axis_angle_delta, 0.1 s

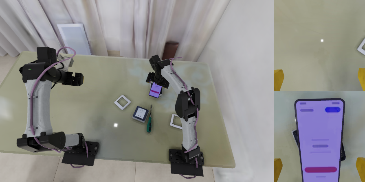R 432 -122 96, 17 -5 -98, -26 -96 0, 94. L 283 352 306, 49 0 -87, -2 -100 -1, 94. Camera -104 -5 914, 50 2 -87, 8 -100 3

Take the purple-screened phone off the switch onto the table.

right position: -0.2 -0.2 -1.5; rotation: -0.78 0.14 -0.61 0.2
